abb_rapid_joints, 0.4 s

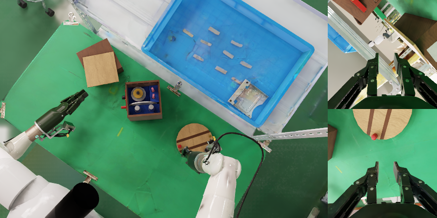R joints 139 -60 -127 60 -48 -79 127, 394 -206 189, -6 20 -98, -33 -93 -17, 29. L joints -18 40 90 -58 -77 93 -122, 354 326 129, 97 -21 -8, 9 71 -70, 29. Camera 329 -141 1539, 13 10 -99, 60 -80 0
T_ROB_R: MoveAbsJ [139.5,-60.2,-127.3,59.7,-48.0,-79.3,127.4], vmax, fine, tool0;
T_ROB_R: g_MoveTo 28.6;
T_ROB_L: MoveAbsJ [-18.4,39.7,90.4,-57.7,-77.3,93.1,-122.4], vmax, fine, tool0;
T_ROB_L: g_MoveTo 29.1;

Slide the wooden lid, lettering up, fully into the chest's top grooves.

T_ROB_R: g_MoveTo 29.5;
T_ROB_L: MoveAbsJ [-14.7,49.7,84.3,-56.1,-78.7,95.0,-131.5], vmax, fine, tool0;
T_ROB_L: g_MoveTo 28.0;
